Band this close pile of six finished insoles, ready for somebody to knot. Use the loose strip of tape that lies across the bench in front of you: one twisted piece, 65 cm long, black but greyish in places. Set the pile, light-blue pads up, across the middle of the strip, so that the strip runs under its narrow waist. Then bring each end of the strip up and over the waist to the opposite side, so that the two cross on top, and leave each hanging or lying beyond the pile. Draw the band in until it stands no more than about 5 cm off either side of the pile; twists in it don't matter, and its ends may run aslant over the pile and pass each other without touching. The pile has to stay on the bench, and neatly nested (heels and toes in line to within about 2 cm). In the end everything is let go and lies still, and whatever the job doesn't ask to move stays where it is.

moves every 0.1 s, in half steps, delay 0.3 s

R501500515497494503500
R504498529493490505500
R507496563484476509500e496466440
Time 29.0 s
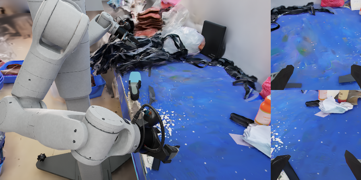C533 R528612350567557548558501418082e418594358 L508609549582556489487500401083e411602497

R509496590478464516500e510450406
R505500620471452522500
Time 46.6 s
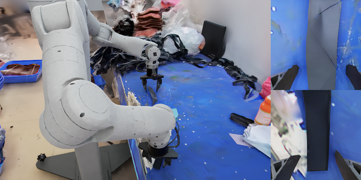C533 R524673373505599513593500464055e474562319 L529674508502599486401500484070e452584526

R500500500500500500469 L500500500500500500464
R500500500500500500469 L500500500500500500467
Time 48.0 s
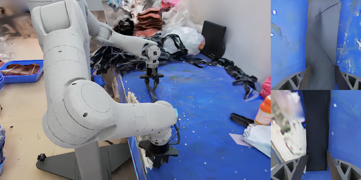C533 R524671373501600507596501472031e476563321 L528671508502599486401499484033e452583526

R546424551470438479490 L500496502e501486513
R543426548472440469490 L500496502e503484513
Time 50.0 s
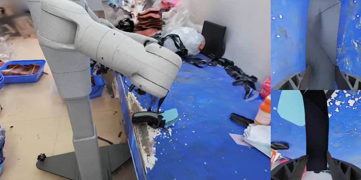C533 R539634446563573527448514584031e516557358 L529668507502599486401500484033e453579530

R498546528464478517490
R501538525470482516490e502510566
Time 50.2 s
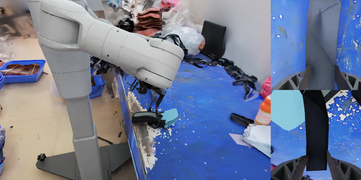C533 R537640452554581524435522572031e519555365 L529668507502599485401500484033e453578530

R503536517472486516490e500510557
R497536516476488517490
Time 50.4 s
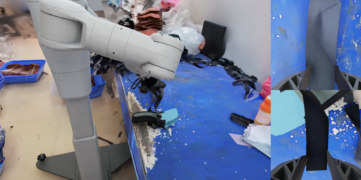C533 R535646455545588516426527561031e520555374 L529668508502599486401500484033e454577531

R499534514478488518490
R499536512475488519490
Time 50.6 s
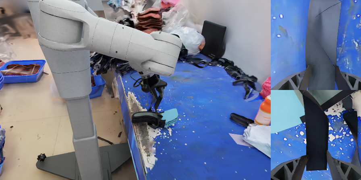C533 R535650457538592508420528553031e521556381 L529668508502599486401500484033e454577531

R502530509481490514490
R503524505485494511490e496478556
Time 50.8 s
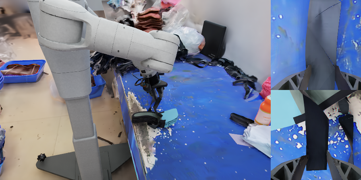C533 R534654459531595502416527546031e520556387 L529668507502599486401500484033e454577531

R502514498493498505490e500474537
R517498497
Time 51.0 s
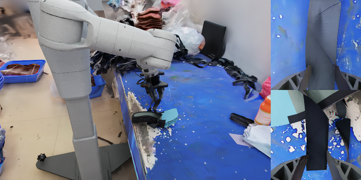C533 R533657460525597495412524540031e520556393 L529668507502599486401500484033e454577531

R509498496
R504498499
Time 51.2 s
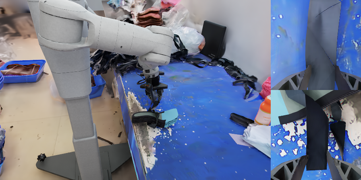C533 R532660461520598492410522538031e519555398 L529668507502599486401500484033e454577531

R504498499
R504498499
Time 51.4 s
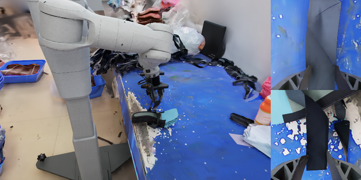C533 R533660461521597492410523538031e519554399 L529668507502599486401500484033e454577531

hold
hold
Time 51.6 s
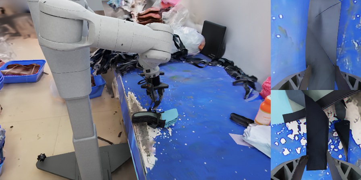C533 R533659461521597492410523538031e519554399 L529668507502599486401500484033e454577531

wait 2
R498502500498504502490
R496502501496506501490
R493504503496508501490e496484530
R489506504496510501490e494480536
R502500502494508499490
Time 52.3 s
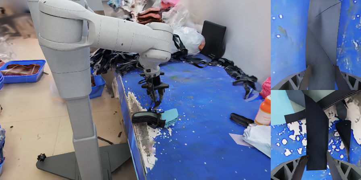C533 R533659460521597490411523539031e519553400 L529668507502599486401500484033e454577531

R500502502496508499490
R498502500498504500525
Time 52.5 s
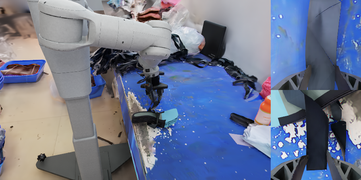C533 R532660461519597488412523542031e519552403 L529668507502599486401500484033e454577531

R496504499500500502525e498494510
R496504499500500502521e498494508
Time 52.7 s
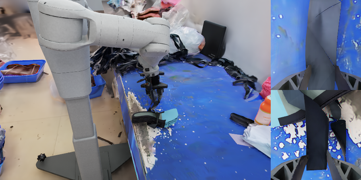C533 R532660461519597486414524544031e518551405 L529668507502599486401500484033e454577531

hold
hold
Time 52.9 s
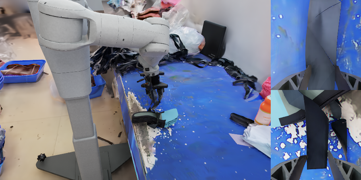C533 R532660461519597485414524545043e518551406 L529668507502599486401500484033e454577531

hold
hold
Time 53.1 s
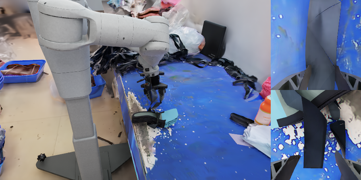C533 R532660461519597485414524545055e518551407 L529668507502599486401500484033e454577531

hold
hold
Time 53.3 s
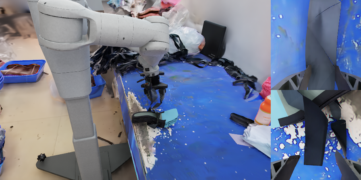C533 R532660461519597485414524545056e518551407 L529668507502599486401500484033e454577531

R500490500
R500480500
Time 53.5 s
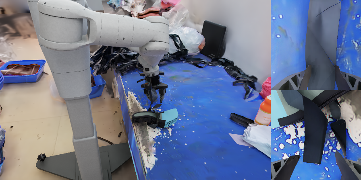C533 R532660461519597485414524545055e518551407 L529668507502599486401500484033e454577531

R506456501
R508438502e511442498
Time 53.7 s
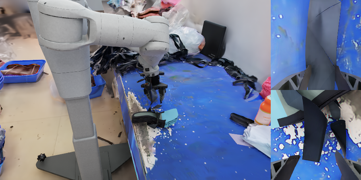C533 R531660461519597485414524545056e518550406 L529668507502599486401500484033e454577531

R510428502e509434498
R512428501
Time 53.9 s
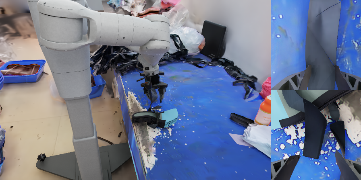C533 R531658461518597484414523545056e518548406 L529668507502599486401500484033e454577531

R508448502
R505464503
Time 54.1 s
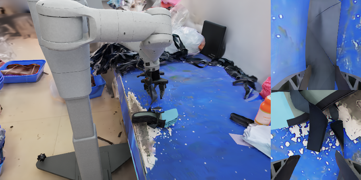C533 R532651461518597485414523546056e519543406 L529668507502599486401500484033e454577531

R502484500
R504494501e499486506
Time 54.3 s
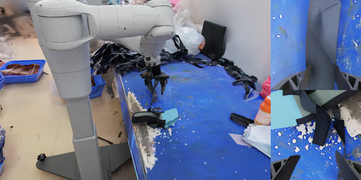C533 R532645461518597485414523545056e520538405 L529668507502599486401500484033e454577531

Re499488506
R504496499
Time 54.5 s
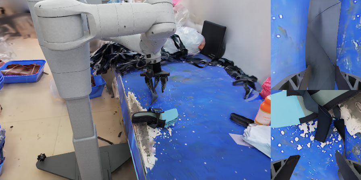C533 R533642461519597485414524545056e520536405 L529668507502599486401500484033e454577531

hold
hold
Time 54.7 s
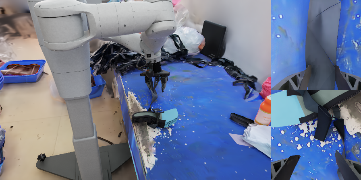C533 R533642461518597485414523545056e520535405 L529668507502599486401500484033e454577531

hold
hold
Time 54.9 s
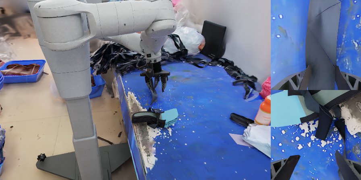C533 R533642461519597485414524545056e520534405 L529668507502599486401500484033e454577531

hold
hold
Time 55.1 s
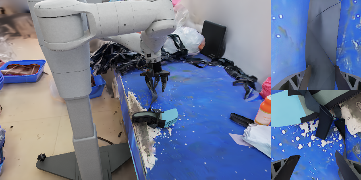C533 R533642461519597485414524545056e520534405 L529668507502599486401500484033e454577531

hold
hold
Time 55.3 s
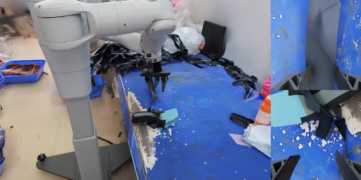C533 R533642461519597485414524545056e520534405 L529668507502599486401500484033e454577531

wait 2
R502496492502508498500
R503492484505516497500
R512480464511532496500 L502496498505504495490
R513472450518546494500 L505490497510508492490
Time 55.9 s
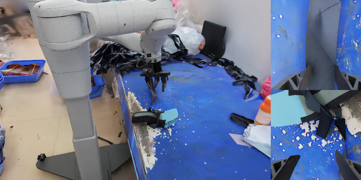C533 R533642461519597485415524546056e520534405 L529668507502599486401500484033e454577531

R519462439520558492500 L510480490521520486490
R514460434524562493500 L517470487533530480490
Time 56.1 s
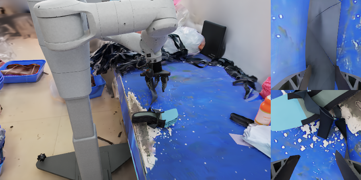C533 R533640459518597486419523554056e521532402 L529667508503599486401501484033e454577531

R519458428524566491500 L524452474537540471490
R514460423524568495500 L527442471540546466490
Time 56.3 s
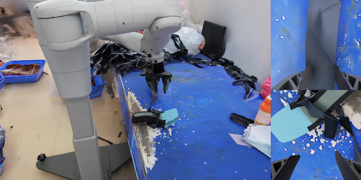C533 R535637453519598489433521571056e523529393 L530666508506600492401505489033e453576532

R515458411523568499500e479508367 L523436460539548463490
R517458399520568502500e465516358 L522432454535552462490
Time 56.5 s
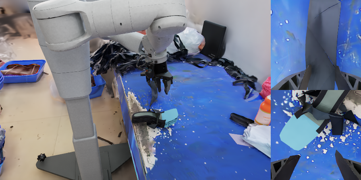C533 R538633445520598493453515587056e523527382 L532662506515599504401514502033e453575533

R511466390519568508500 L520430447532554466490
R511466382518566512500 L520430445532554466490
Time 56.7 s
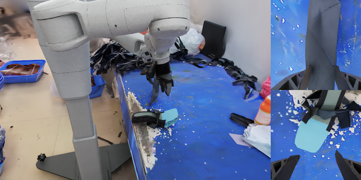C533 R540629436521598497478508597056e522526370 L535656503529594516406526522033e452573535

R515466374515562515500 L523430431531556468490
R515468374515558517500 L523434423533556472490
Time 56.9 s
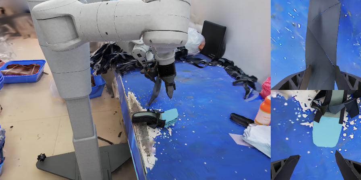C533 R541625425518598499503501600056e517527355 L538649499546587520416534543033e451571536

R517470375514558519500e413526408 L526438407534558475490
R519470371514558519500e414528424 L526442395536558477490e528508484
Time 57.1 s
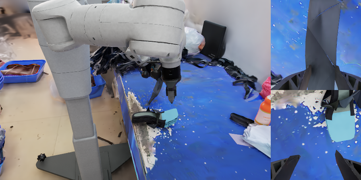C533 R542622412512599501527496596056e510528342 L541641493560577519432537563033e451569537

R517474371514558519500 L521450382536558483490e541516472
R515474370512558521500 L513460374537556490490
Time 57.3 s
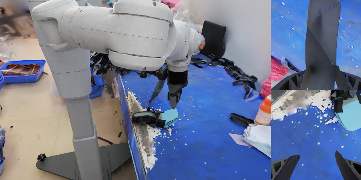C533 R543618399506600504547494588056e501529331 L543634484572568515451534581033e453569537

R518474385511552517500 L506470368541556492490
R518478396509544514500 L500480367542556495490
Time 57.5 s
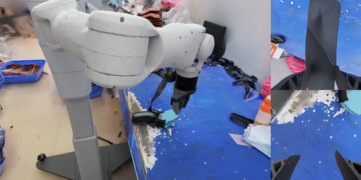C533 R544616386499600509565494575056e493532323 L546629474579561508473524593033e456569535

R512484427508530510500 L489498377539558500490
R510490453505520505500 L481508388536560504490
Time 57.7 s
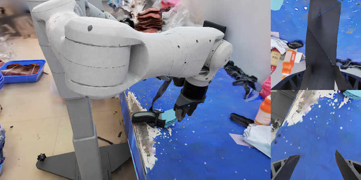C533 R545613373493599514580497560056e486533319 L547625461581558500493510599033e462570531

R504494480502508502500 L475522405538560506490e544488464
R504496493 L472532412538558506490e545488461
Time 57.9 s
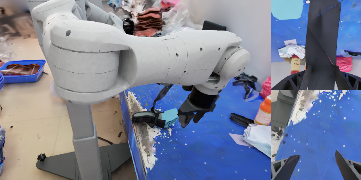C533 R546611363490598519587499548056e483534317 L546625447580559491515494599033e469570527

L470542428539548508490
L470544438541542509490
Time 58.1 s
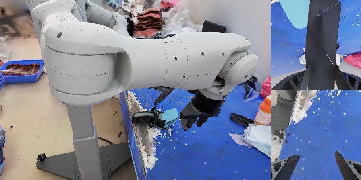C533 R547610360490597521590500543056e481534317 L543627436576563482537481591033e474569523

L471550445541536509490
L470554451543532507490
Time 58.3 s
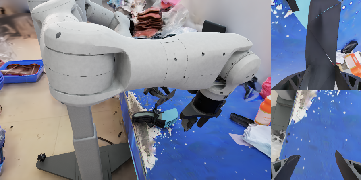C533 R547610360490597521590500543056e481534317 L540631428569568477555471578033e479567519

L472550457541526509490
L477544462535520508490e542480409
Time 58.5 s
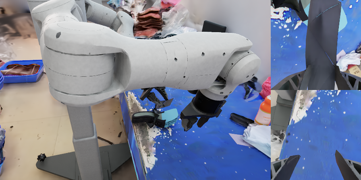C533 R547610360490597521590500543056e481534317 L536637423563574478567462564033e484566512

L484540470531514507490e538474410
L490534478534512505490
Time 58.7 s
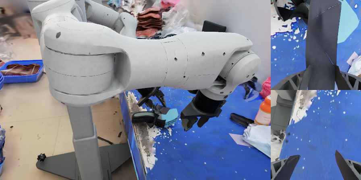C533 R547610359490597521590500543056e481534317 L533643419558580484575455549033e489566504

L489534477532510505490
L485538476529508508490e512488404
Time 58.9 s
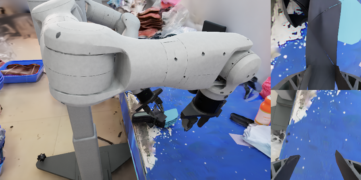C533 R547610359490597521590500543056e481534317 L530648416554584491579453539033e492565495

L486532481525506507490e510476414
L499516484520506500490
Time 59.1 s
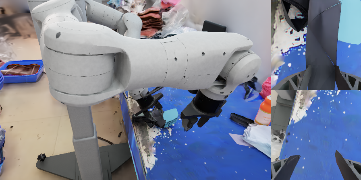C533 R547610359490597521590500543056e481534317 L529652414552585500581450530033e494564486

L500508490510504500490
L497502493e501492486
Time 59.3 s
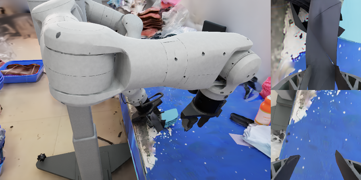C533 R547610359490597521590500543056e481534317 L527656413548587508584451523033e495563478

Le504490493
hold
